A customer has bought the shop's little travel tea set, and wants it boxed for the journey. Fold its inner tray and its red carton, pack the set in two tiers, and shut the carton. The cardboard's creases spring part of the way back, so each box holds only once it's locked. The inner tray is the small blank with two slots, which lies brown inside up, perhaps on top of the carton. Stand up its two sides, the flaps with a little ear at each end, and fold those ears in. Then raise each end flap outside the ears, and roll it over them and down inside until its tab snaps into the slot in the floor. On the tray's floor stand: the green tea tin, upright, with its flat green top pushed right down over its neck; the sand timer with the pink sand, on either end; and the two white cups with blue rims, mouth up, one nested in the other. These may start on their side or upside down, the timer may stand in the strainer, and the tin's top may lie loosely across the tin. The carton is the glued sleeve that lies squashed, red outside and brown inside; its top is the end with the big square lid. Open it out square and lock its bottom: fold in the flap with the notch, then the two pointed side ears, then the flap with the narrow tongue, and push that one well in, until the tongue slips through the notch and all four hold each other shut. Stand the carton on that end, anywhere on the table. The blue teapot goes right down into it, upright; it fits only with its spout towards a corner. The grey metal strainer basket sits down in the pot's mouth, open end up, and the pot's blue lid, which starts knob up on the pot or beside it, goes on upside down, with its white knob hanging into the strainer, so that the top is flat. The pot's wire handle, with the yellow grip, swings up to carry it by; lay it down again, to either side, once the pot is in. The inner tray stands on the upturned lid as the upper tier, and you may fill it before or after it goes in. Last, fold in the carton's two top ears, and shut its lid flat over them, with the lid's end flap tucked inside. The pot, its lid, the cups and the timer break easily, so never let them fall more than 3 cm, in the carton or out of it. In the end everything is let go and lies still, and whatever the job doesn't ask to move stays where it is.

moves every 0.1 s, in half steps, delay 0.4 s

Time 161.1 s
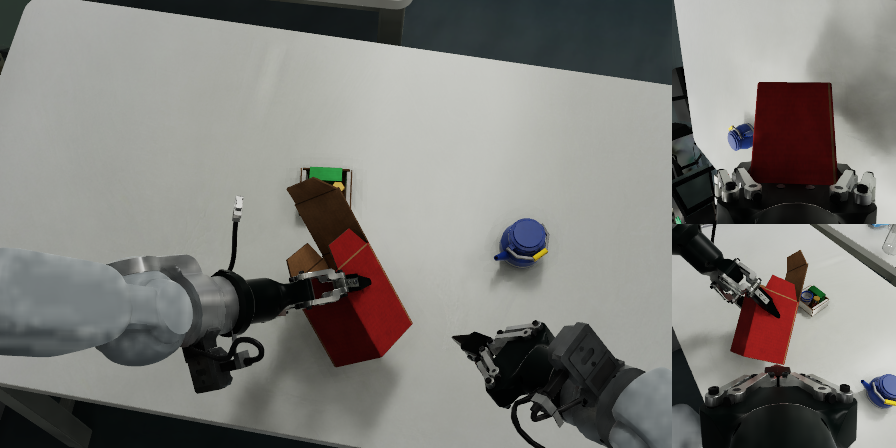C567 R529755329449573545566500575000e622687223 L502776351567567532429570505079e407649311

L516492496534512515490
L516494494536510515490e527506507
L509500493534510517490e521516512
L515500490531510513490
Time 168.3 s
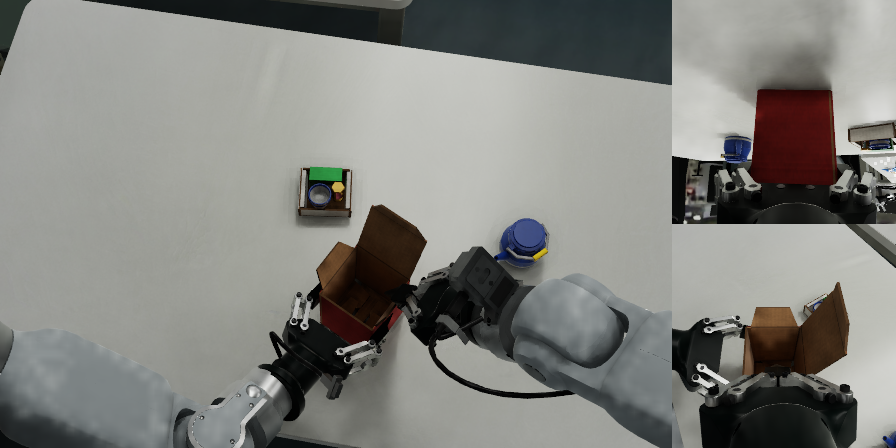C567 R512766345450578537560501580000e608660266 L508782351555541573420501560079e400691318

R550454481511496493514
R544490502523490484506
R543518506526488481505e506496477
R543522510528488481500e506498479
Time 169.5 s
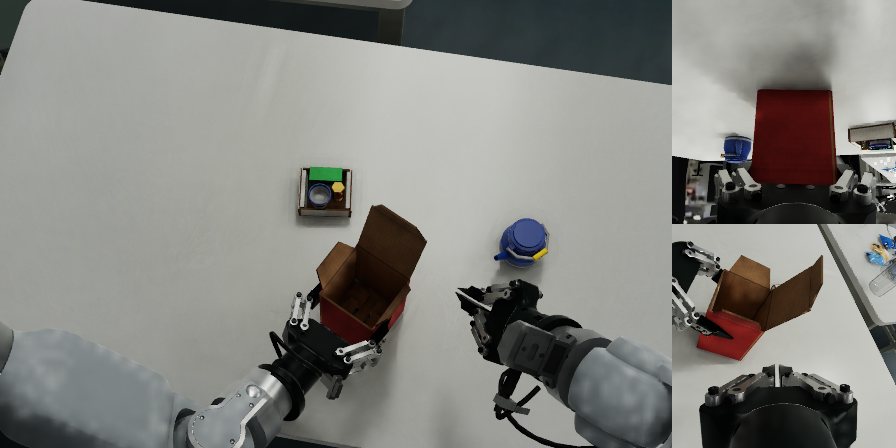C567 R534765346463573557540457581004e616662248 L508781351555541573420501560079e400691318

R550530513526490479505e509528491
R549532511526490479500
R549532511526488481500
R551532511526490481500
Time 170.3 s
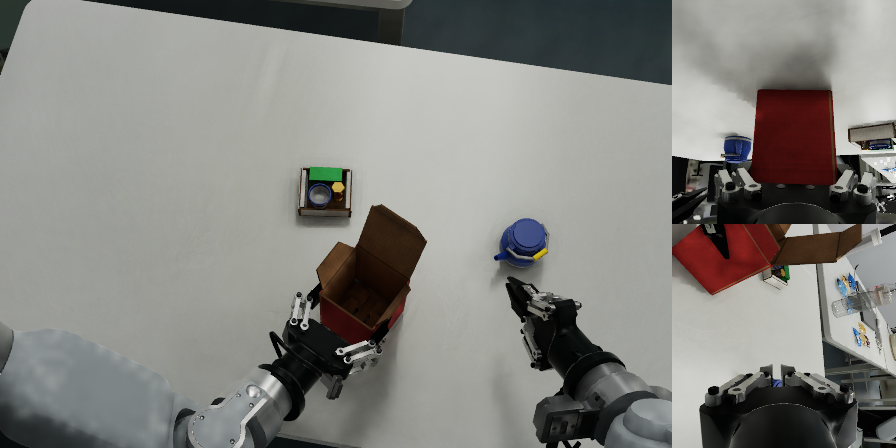C567 R551773353469554578508420559009e618669247 L508781351555541573420501560079e400691318

R533522509515494487500
R521512508509496491500
R517512504507496493500
R515508507509496493500e500516504
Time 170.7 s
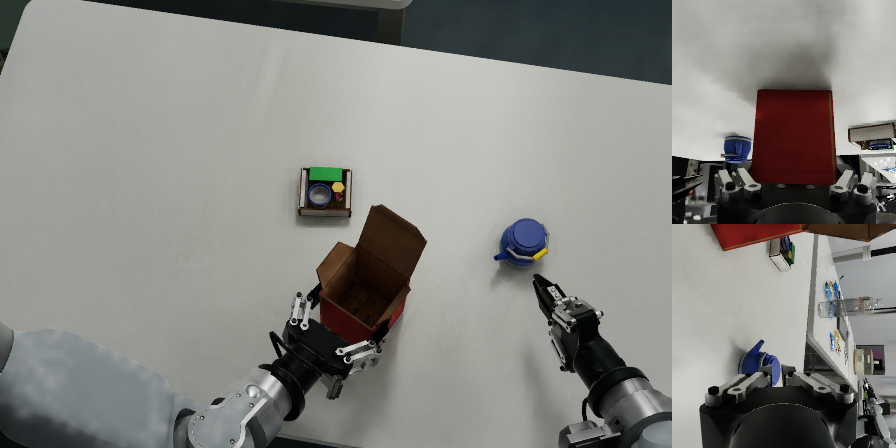C567 R560778355469544585493410544012e617673251 L508781351555541573420501560079e400691318

R519510506509496493500e500516504
R517506506510498495500
R518508504507498493500
R515508505507496493500
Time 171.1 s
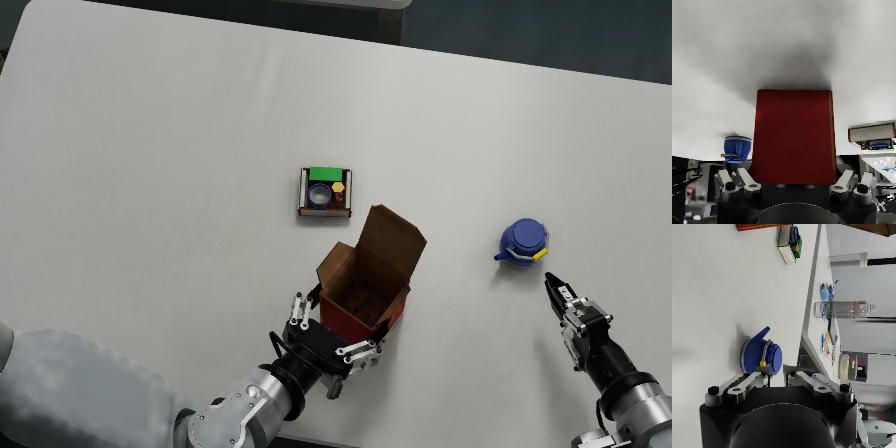C567 R564781356469539587485408536014e617675254 L508781351555541573420501560079e400691318

R513506507506496495500
R508506503
hold
hold
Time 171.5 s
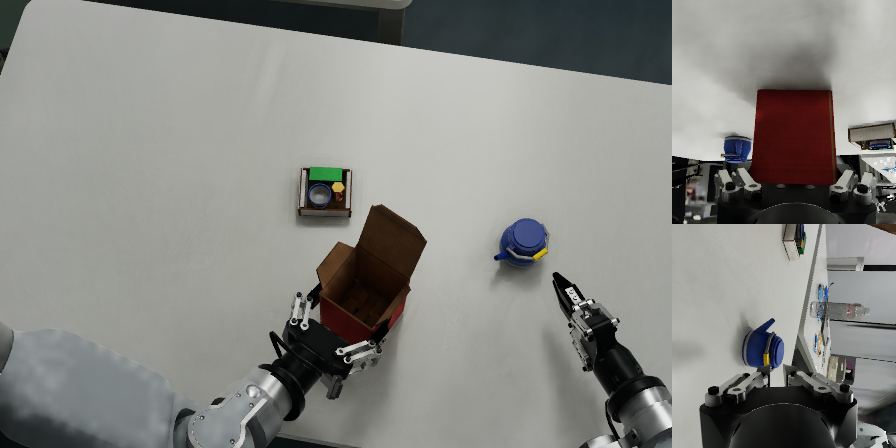C567 R567782357468535588481406530014e617678255 L508781351555541573420501560079e400691318

hold
R492512519502502498500
R485522532
R483522530500502500500
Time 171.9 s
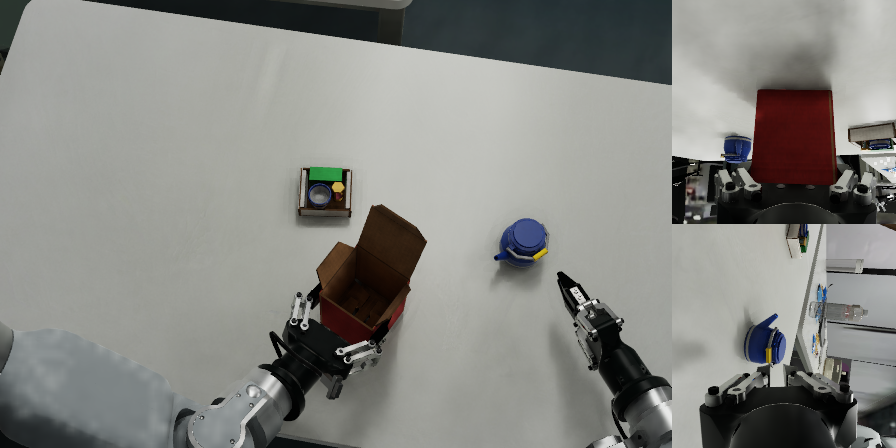C567 R568783357468534588479406528014e616679257 L508781351555541573420501560079e400691318

R492518525
R492514523
R494512521
R497508514
R497506512
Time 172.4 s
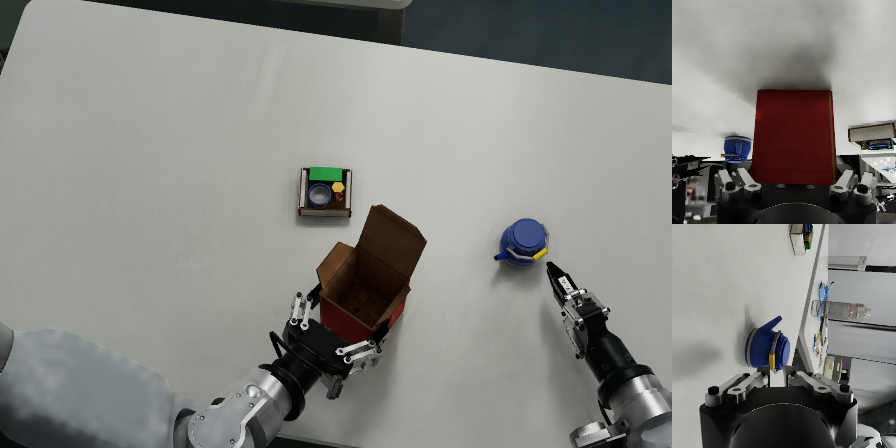C567 R565786362469533589479406528014e614681263 L508781351555541573420501560079e400691318

R497504514
R495504515
R497506512
R499504508500502500485
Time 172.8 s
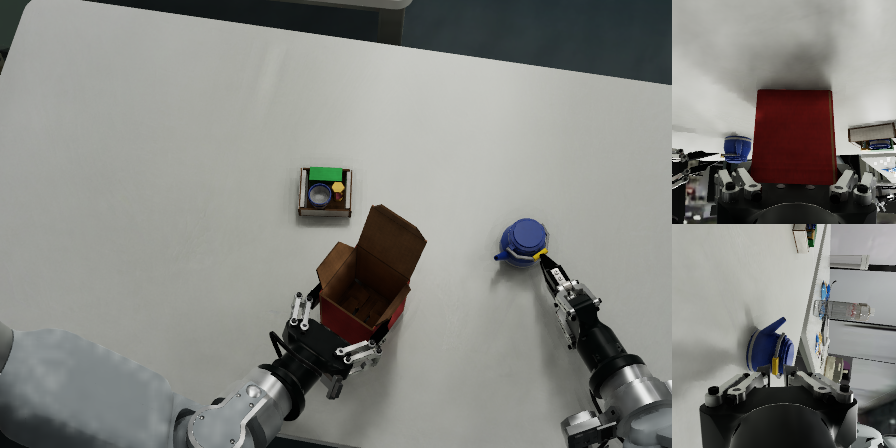C567 R564788366469534589479406528014e612683267 L508781351555541573420501560079e400691318

R500504504500502500485
R500502502500500500491
R500504500498500498494
R502506498498500498494
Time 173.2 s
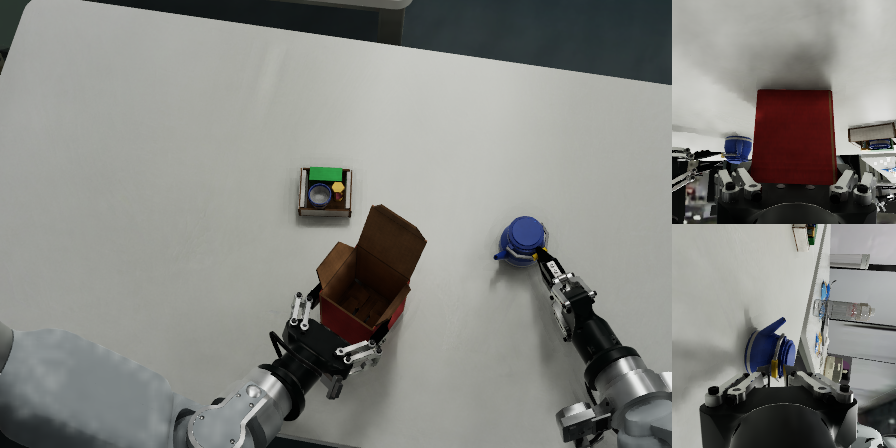C567 R563789368469533589479406528012e611684269 L508781351555541573420501560079e400691318

R502506498498500500494
R502504498
R502504498
R502504498
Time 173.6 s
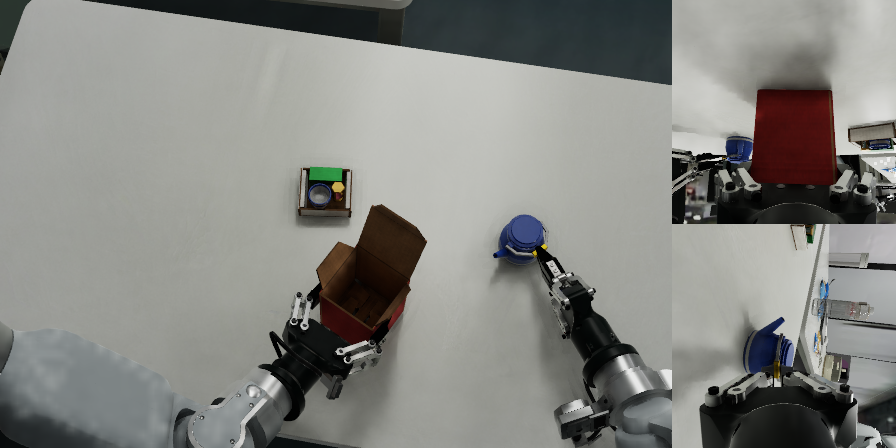C567 R563789369470533590479406527007e611684270 L508781351555541573420501560079e400691318

R502504498
R502504498
R502504498
R502504498
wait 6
R500486498491500493494
R500470498483500486494
R498456500476500482494
R492444505474500480494
R478428502480490480494
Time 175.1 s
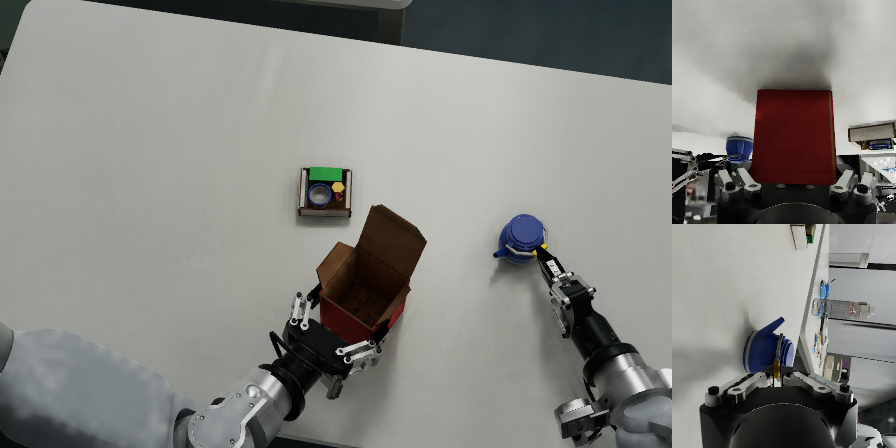C567 R563788369470534589479407529007e611682269 L508781351555541573420501560079e400691318

R465418495484480481494
R462420486484476481494e489420465
R458416484486474481494e485424465
R454416482488474481494
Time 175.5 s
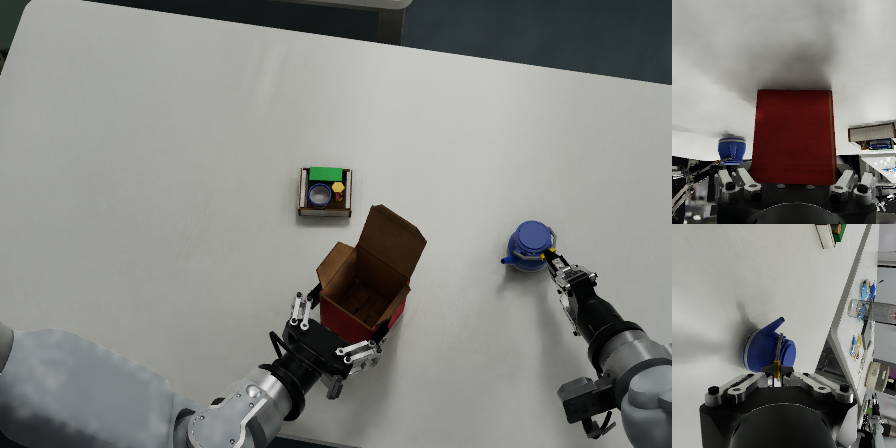C567 R564785366476556579466419548007e611668265 L508781351555541573420501560079e400691318

R456420482486472481494
R454426480486472479494
R456430482488474479494
R447440475492472477494
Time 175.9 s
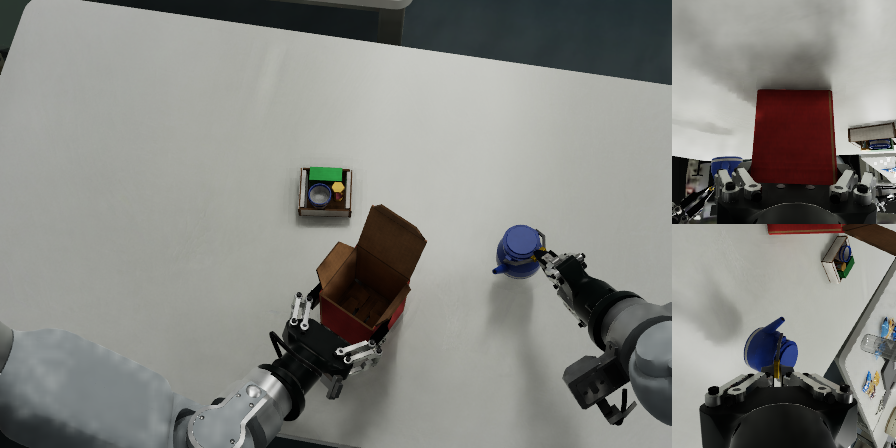C567 R559773361474571565447433552007e608652259 L508781351555541573420501560079e400691318

R445444473493472475494
R439448470493472475494
R439452470494472477494e450450499
R439456468494470477494e448454499
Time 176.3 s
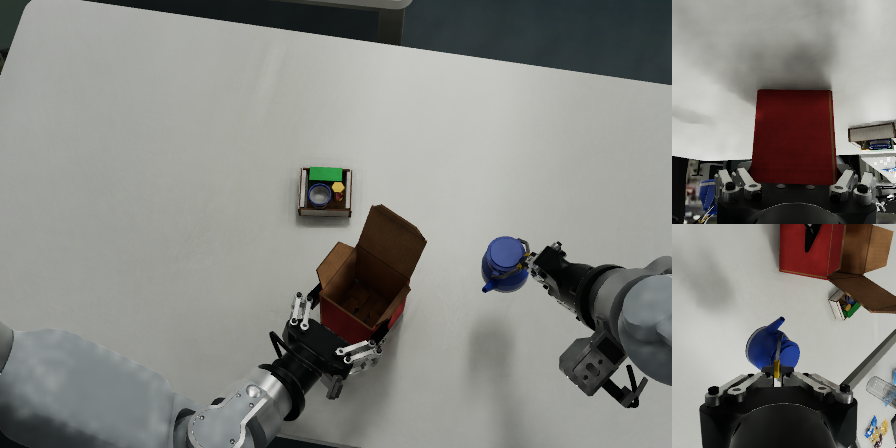C567 R552762354476583550429450549007e599637258 L508781351555541573420501560079e400691318

R439456468493472475494
R437456468493472475494
R437458468493470475494
R436464478493470475494
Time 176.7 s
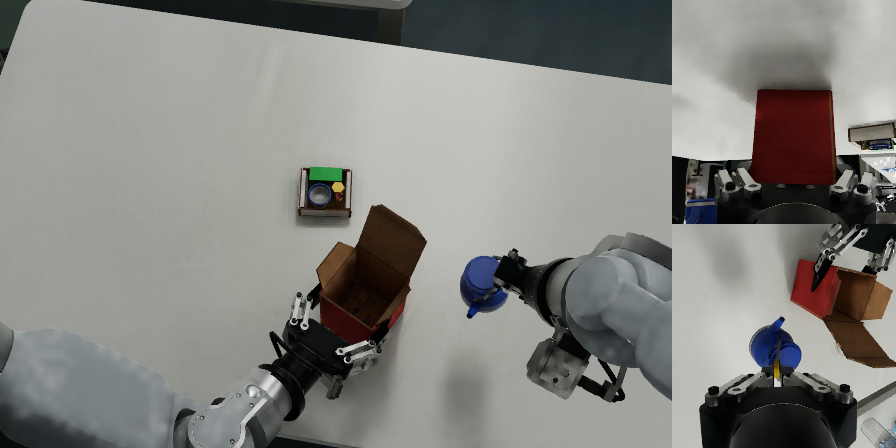C567 R543755346485591539413469538007e588625258 L508781351555541573420501560079e400691318

R433466490493472475494
R427474515498472476494e429486537
R425482533502472476494e437500550
R424492544502474478494
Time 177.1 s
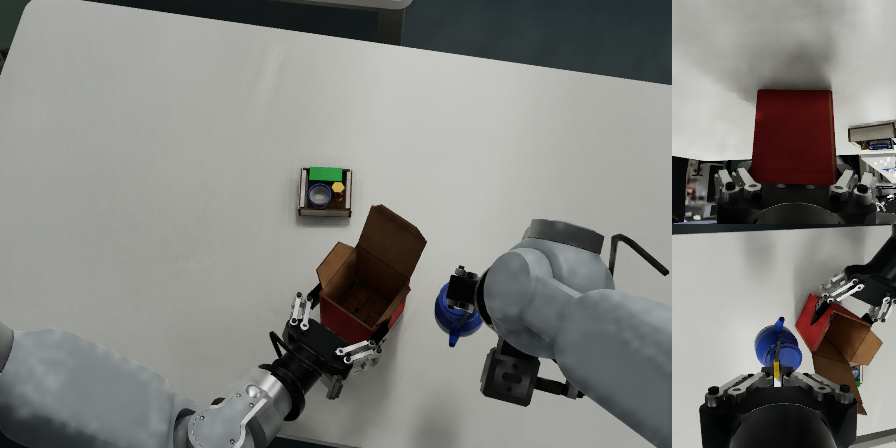C567 R534749338497595530403490522007e574617260 L508781351555541573420501560079e400691318

R430494545502478482494
R442494542503482486494e477526552
R460494526503488494494e520532540
R460498518502490500494
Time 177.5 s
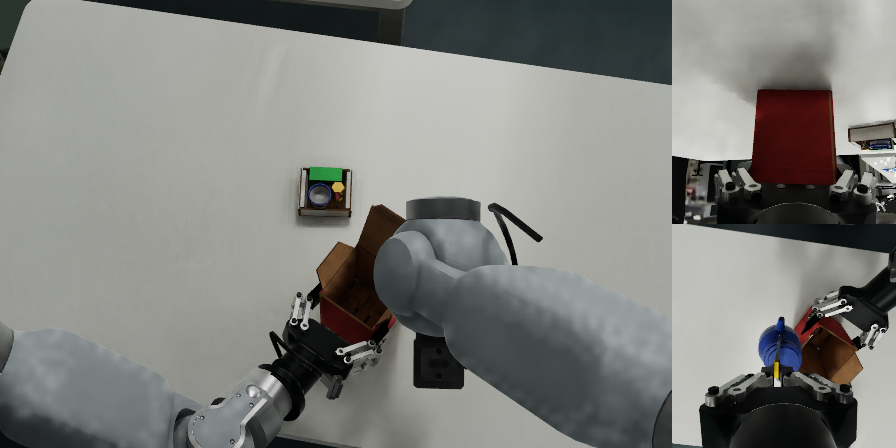C567 R523745340511596527401510505007e560614268 L508781351555541573420501560079e400691318

R462496520502490496494
R462494522501490494494e499526534
R468494519502492496494e517532534
R467498513502494500494
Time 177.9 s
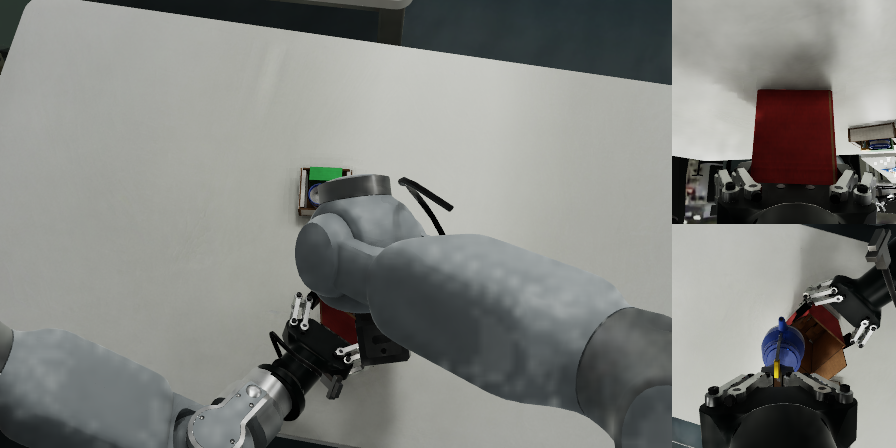C567 R515746346519594529402521495007e554618277 L508781351555541573420501560079e400691318

R469494513502494500494
R471494513502492498494e510524523
R473494515502494498494e519532528
R471498511500494502494
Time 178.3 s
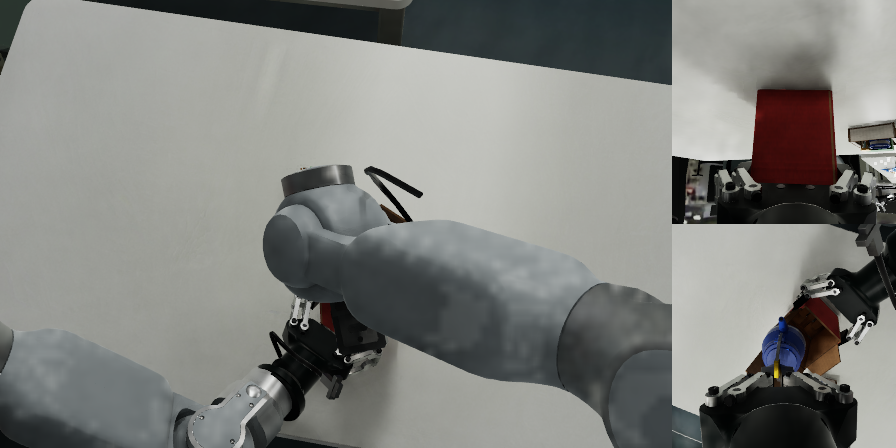C567 R512746349523593529404526491007e554622283 L508781351555541573420501560079e400691318

R477494508
R482494506
R484494504
R484494504
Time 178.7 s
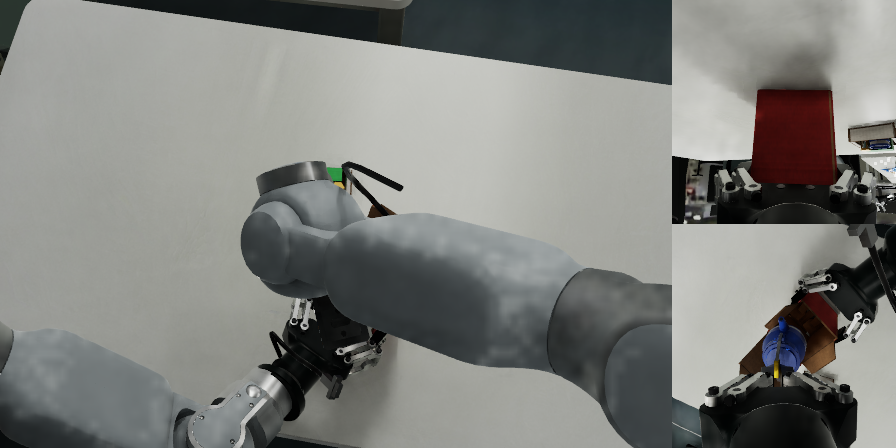C567 R509746351525592530405530488007e555626287 L508781351555541573420501560079e400691318

R484494504
R484494504
R490496503
R494496501
R498498500
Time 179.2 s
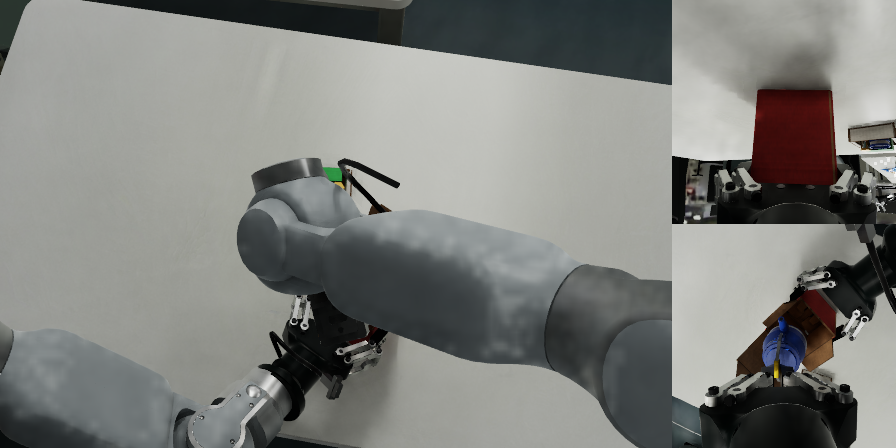C567 R508746352524592531405530487007e555627288 L508781351555541573420501560079e400691318

hold
hold
hold
R496518496
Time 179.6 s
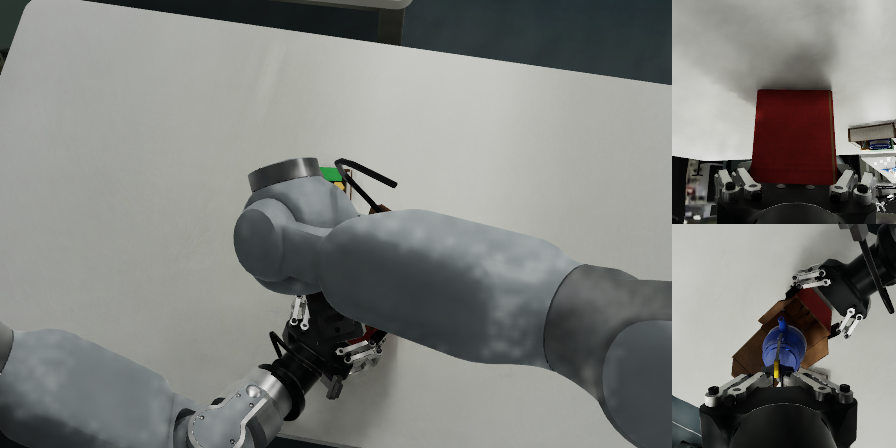C567 R507745352523592531405529486007e555627288 L508781351555541573420501560079e400691318

R491538495
R493550491e516546537
R501548492e528554539
R497548492
R497548494498498502494
R502554496498498504494e529552527
